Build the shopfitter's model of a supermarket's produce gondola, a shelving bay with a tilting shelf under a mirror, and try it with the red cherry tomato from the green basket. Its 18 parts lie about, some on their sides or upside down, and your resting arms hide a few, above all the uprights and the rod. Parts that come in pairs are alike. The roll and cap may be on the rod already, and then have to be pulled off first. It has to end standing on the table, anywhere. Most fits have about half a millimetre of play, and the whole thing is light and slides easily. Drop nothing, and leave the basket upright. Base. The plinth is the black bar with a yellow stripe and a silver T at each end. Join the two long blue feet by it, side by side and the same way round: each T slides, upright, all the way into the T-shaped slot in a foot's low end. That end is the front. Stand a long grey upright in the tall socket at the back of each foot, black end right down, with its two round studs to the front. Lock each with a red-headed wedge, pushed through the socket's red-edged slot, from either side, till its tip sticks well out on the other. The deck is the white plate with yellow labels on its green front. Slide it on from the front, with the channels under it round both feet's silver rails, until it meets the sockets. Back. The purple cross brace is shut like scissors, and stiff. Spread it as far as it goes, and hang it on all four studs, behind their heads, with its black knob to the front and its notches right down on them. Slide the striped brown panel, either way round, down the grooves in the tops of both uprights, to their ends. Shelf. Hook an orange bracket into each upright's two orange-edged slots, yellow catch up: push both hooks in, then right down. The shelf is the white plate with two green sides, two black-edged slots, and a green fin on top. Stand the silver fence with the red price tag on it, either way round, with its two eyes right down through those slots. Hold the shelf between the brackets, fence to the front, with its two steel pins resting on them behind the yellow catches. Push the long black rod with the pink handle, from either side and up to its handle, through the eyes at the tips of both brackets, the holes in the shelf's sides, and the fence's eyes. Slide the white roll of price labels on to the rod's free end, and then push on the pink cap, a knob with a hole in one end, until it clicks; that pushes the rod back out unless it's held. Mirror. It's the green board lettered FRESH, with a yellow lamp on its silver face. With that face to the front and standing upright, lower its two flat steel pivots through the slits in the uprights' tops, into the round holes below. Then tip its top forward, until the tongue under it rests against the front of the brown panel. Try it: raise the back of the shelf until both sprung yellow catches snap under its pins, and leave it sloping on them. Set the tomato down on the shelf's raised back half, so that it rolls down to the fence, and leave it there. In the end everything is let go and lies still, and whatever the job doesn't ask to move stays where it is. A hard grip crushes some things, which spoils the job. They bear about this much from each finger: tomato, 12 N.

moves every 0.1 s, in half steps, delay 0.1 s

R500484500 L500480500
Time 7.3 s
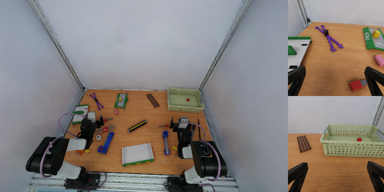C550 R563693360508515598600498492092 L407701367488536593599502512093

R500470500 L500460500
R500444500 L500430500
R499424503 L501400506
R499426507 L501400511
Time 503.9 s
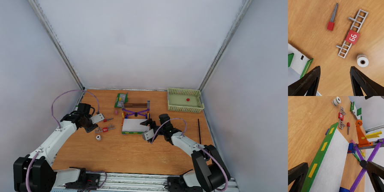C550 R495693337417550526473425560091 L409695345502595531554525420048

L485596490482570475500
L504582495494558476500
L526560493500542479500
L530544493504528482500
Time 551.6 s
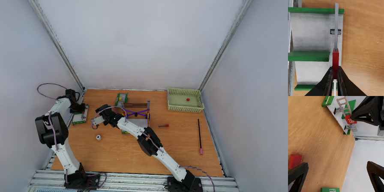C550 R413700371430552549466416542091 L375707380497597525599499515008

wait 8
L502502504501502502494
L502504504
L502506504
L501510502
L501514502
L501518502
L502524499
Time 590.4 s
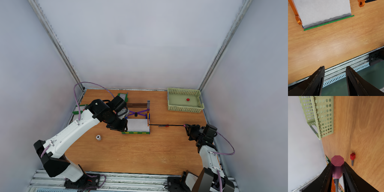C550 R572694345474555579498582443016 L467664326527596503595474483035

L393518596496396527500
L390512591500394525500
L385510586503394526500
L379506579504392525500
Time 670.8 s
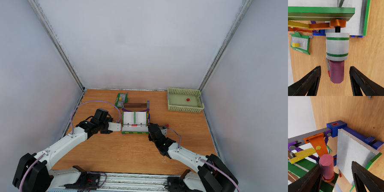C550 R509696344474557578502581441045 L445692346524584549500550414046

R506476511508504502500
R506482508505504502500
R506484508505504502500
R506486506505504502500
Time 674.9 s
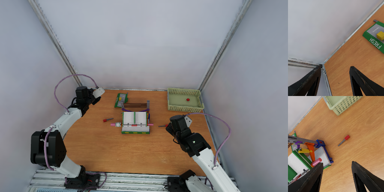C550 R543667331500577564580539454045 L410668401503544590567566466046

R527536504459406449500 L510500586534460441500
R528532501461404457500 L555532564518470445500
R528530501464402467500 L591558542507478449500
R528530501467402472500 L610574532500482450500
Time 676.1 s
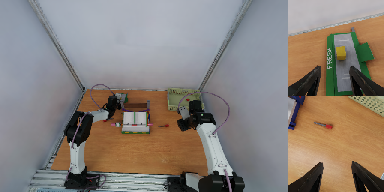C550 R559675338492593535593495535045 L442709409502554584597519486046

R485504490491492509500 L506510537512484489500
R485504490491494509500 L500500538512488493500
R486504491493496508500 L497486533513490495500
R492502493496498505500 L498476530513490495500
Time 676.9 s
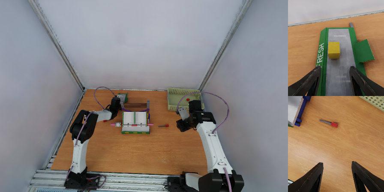C550 R557676336487594531592499539045 L444715411500554584599514491046

L497480520511492499500
L498486513508494498500
L498494505
hold
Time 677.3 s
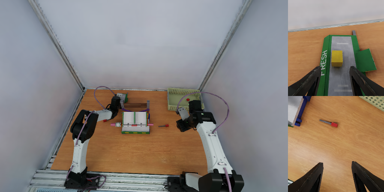C550 R557676336487594531592499539045 L444712414498550587599514494046

hold
L501504497
L501506497
L501504497
L501504497
L501504497
L501504497
L501504497
L501504497
L501512511
L502518521
L503520530
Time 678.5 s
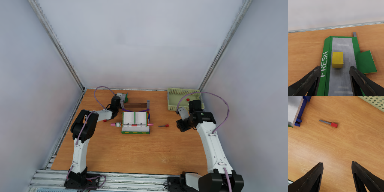C550 R557676337487594531592499539045 L444713415497549587599513495046

L502510524
L500504521
L501500518
L501502522
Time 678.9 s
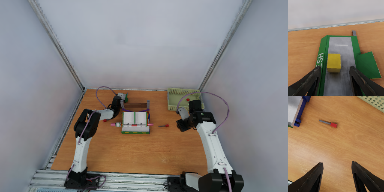C550 R557676337488594532592499539045 L445715418498549587599513495046

L498508522
L494510519
L494508519
L492504515
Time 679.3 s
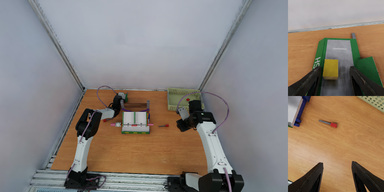C550 R557676337488594532592499539045 L446717420498549587599513495046

L490502512
L488500507
L488498507
L488498507
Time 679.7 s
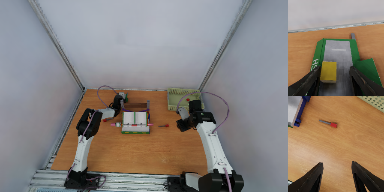C550 R557676337488594532592499539045 L447717421498549587599513495046

L488498507
L489498506
L490500503
L496502500
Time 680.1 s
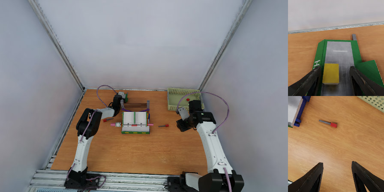C550 R557676337488594532592499539045 L446717422499549587599513495046

hold
hold
hold
L502500499500502500460
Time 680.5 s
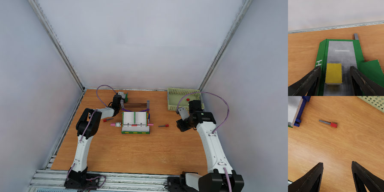C550 R557676337488594532592499539045 L445717422498549587599513495046

L502500499500502500460
L502500499500502500469
L502500499500500500482
L502500499500500500481
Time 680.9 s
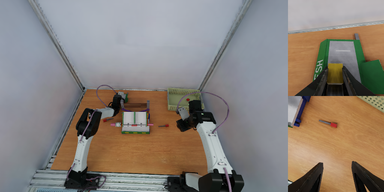C550 R557676337488594532592499539045 L445717422498549587599514494020

L502500499500500500481
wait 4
R483492511502502508500 L500488500
R468482524503502514500 L500474500
R431464548506506528540 L500456500
R395444575509506543540 L501438497
R361426588510508556533 L501426497
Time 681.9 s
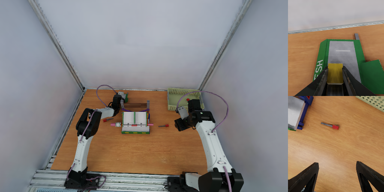C550 R554674339484593532593503537071 L445717422498550587599514494020

R347418587507508564508 L499416498
R340420583501510570505 L491406500506504499490
R339422584496510573500 L483396502512510501490
R349436587492508570500 L460366497519520506490
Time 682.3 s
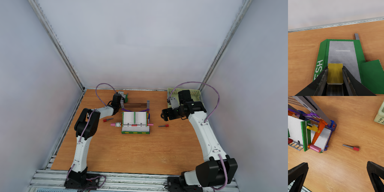C550 R531664353459584536589530533091 L445714420499555583598515491020

R362446590491508568500 L438338490524530512490
R392458574492504557500 L436306482537544523490
R417462556495502546500 L451280485548554531490
R444462535501500531500 L487264484560564540490
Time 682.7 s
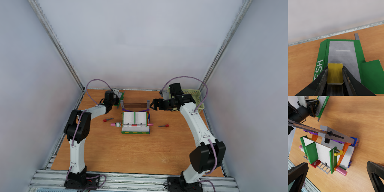C550 R517662363443575533582551527091 L435701418506552585596522480020

R460464519504498520500 L518258483570570546490
R470468512506496515500 L531262474577570554490
R475472509506494511500 L532266462581568559490
R477474508507494510500 L523272449585560561490
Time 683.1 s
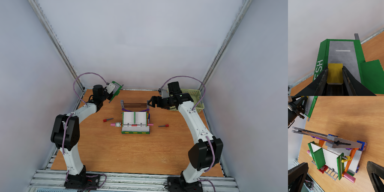C550 R513660365438571533578558524091 L435670416527531591576550459020

R479474507506492508500 L517274439589554564490
R480480506506494506500 L517278425591548565490
R487490505503496505500 L517284414594546565490
R494500501 L516294403597542566490
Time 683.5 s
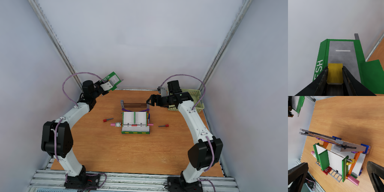C550 R511657366435568534576559527091 L436648410542514590551578464020

R500506500 L514304395598538565490
R503508501 L515318388598532565490
R503508501 L515330381598528565490
R504508500 L537368387587528556490
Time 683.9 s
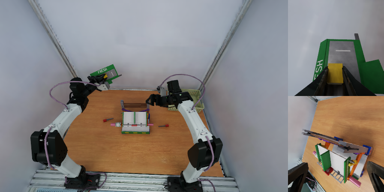C550 R510657366434567534575560528091 L437623397559493581517598496020

R504506498 L553404396573526547490
R504504498 L591472420543528529490
R504504498 L621526438517530516490
R504504498 L647562444498532505490
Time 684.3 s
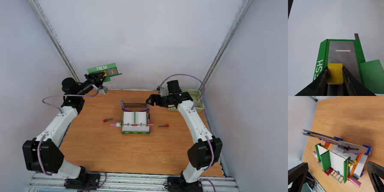C550 R510657366434567534575560528091 L444615388569487571501598518020

R504504498 L651574444489530501490
R504504498 L634572446488524499490
R504504498 L621572451487518498490
R504504498 L601566455488514499490
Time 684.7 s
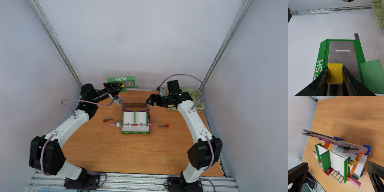C550 R510657366434567534575560528091 L472631377583496555500600507020

R504504498 L587558455490510498490
L561544465494506497490
L542538473497502495490
L520524487502500495490
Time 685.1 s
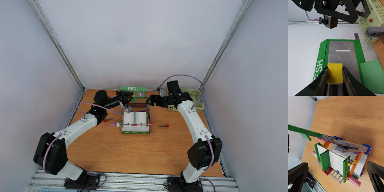C550 R510658366434567533575560527091 L485643370588503548497600498020

L508512494505498493490
L500494500507496492490
L499486498507496492490
L499480498507498492490
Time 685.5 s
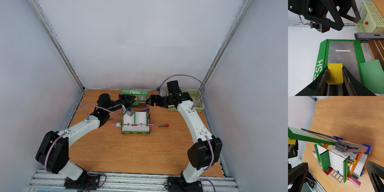C550 R510658366434567533575560527091 L486647370587504548497600497020

L498480496507498492490
L498480496507498492490
L498482496505498493490
L499482498505498493490
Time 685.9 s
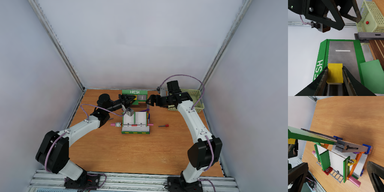C550 R510658366434567533575560527091 L486647370587502549498600498020

L499484498504498495490
L499486498
L501492497
L500496496
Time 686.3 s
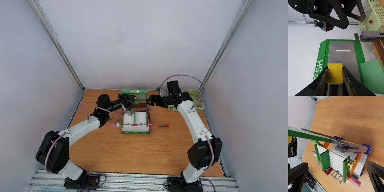C550 R510658366434567533575560527091 L486645370587500550500600500020

L500498496
L500496496
L501496497
L501494497
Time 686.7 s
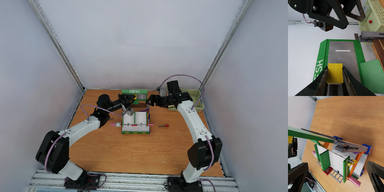C550 R510657366434567533575560527091 L486645370587500550500600500020

L499494498
L499494498
L499494498
L499494498
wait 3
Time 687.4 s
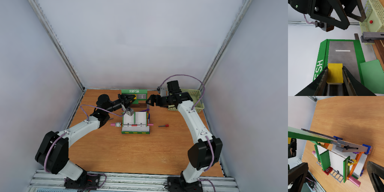C550 R510657366434567534575560528091 L486644370587499550501600500020

hold
hold
hold
hold
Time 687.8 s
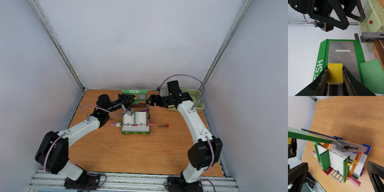C550 R510657366434567534575560528091 L486645370587500550500600500020

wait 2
L497502499
L495506498504502500490
L495506498
L495508498
L498512496
L498516496
L498520496
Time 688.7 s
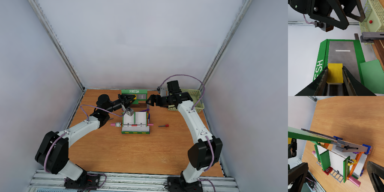C550 R510657366434567534575560528091 L486645370587500550500600500020

L499520498
L499522498
L499522498
L500524500
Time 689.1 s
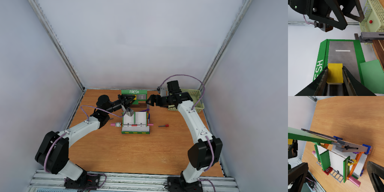C550 R510657366434567534575560528091 L485645369587499550501600501020

L500522500
L500520500
L500522500
L500522500
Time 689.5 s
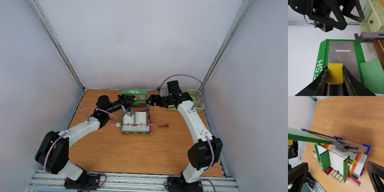C550 R510657366434567534575560528091 L485645369587498550501600502020

L501520502
L502516504
L500512504
L499508503
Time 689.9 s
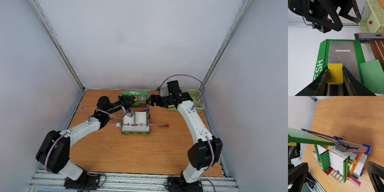C550 R510657366434567534575560528091 L486647369587498549501600502020

L496504502
L498504501
L498504501
L498504501
L498504501
L498504501
L498504501
L498504501
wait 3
L501508502
L503514501
L501514502
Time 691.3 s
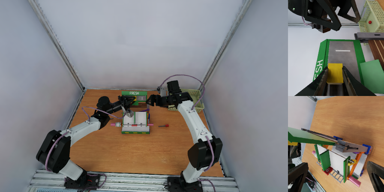C550 R510657366434567534575560528091 L485648369587498549501600502020

L503518501
L504512500500502500490
L504502500
L504500500
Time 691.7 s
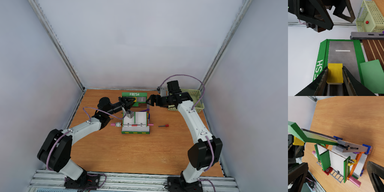C550 R510657366434567534575560528091 L485651369587500549500600500020

hold
hold
hold
R514496501 L504500495509500500490
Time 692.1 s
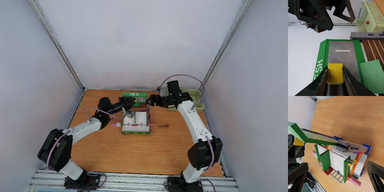C550 R510657366434567534575560528091 L486651369588500548500600501020

R530494500 L504502491516500500490
R540490499 L503504485527500499490
R548486497 L504506482534500500490
R544480493501494502500 L507508478540500499490
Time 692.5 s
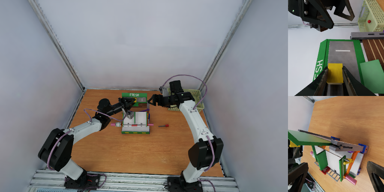C550 R515658367436568535576560525091 L485651368588496548500600508020

R538472491504492503500 L505508479543500500490
R523470492504490503500 L506510481543500500490
R506472494505490504500 L506510481541500501490
R494478494505490504500 L506512481541500501490
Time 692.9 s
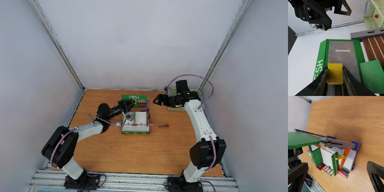C550 R523657367437569535577559524091 L485653366588486545501596528020

R491484496503492505500 L505514479541498501490
R492486498502492504500 L505510484530498500514
R492486498502494504500 L505506488518498499509
R493486499502494504500 L505504493507500501508
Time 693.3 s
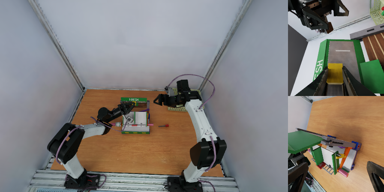C550 R523656366436569534577559525091 L485654364588477542501589545025

R494494501 L505500497
L505502497
R498506501 L506502499
R499504503 L504502500
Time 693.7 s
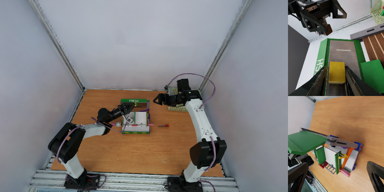C550 R522654366434567533575560528091 L485654363588476541501588548028

L505506493500498500508
L503510489498498501508
L501512486498498501506
L496510488497496499509
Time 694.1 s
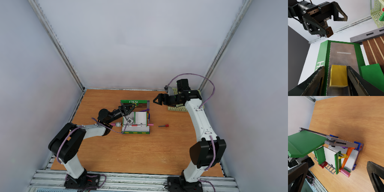C550 R522655366434567533575560527091 L486655361589477540501588548036

L494506489499496498509
L494502489501494497506
L495496491
L496494493
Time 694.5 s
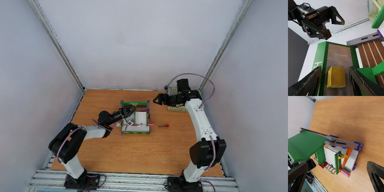C550 R522655366434567533575560528091 L486658359589478540501588547044

L495490498
L494490501
L494490501
L496490500
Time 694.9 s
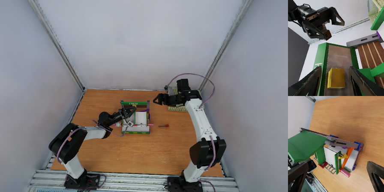C550 R522655366434567533575560528091 L486658359588477541501588548044

L496490500
L496490500
L497492499
hold
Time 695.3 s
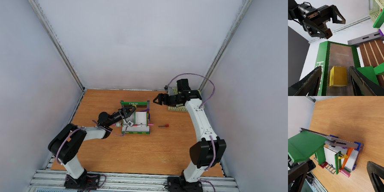C550 R522655366434567533575560528091 L486657359588476542501588548044

L501504502
L501506502
L501506502
L501506502
L501506502
L501506502
L501506502
L501504502
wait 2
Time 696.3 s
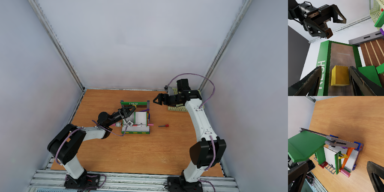C550 R522655366434567533575560527091 L485657359588476542501588548044

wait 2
L497500495
L495496487
L490494478
L486486469
L485476467
L488476470
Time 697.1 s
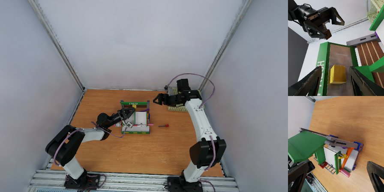C550 R522655366434567533575560527091 L484657356588478542500589547044

L489474472
L492474472
L492472472
L492470472
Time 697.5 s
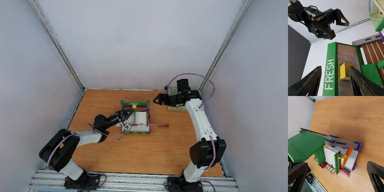C550 R522655366434567533575560527091 L482654352588477542500588547044

L488478482495500498500
L484486491487498498500
L470486495473494496500
L458482498460492494500
